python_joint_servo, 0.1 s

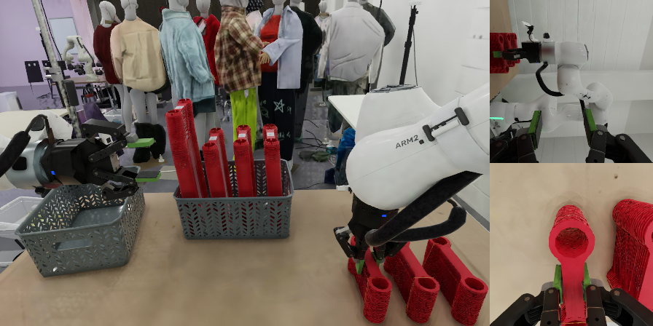R joints 30 -12 -7 -146 -2 133 27, 403 -249 67, 0 -1 -100, -2 -100 1, 18. L joints -24 -20 20 -146 -86 97 38, 396 132 314, -3 -100 0, 0 0 100, 50. Camera -40 -44 507, 90 5 -42, 3 -100 -5
right.servo_j([0.516, -0.204, -0.131, -2.540, -0.043, 2.316, 0.466])
right.gripper.move(0.018)
left.servo_j([-0.420, -0.341, 0.353, -2.546, -1.508, 1.689, 0.659])
left.gripper.move(0.050)

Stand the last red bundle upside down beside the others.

right.servo_j([0.516, -0.191, -0.131, -2.543, -0.042, 2.333, 0.464])
right.gripper.move(0.000)
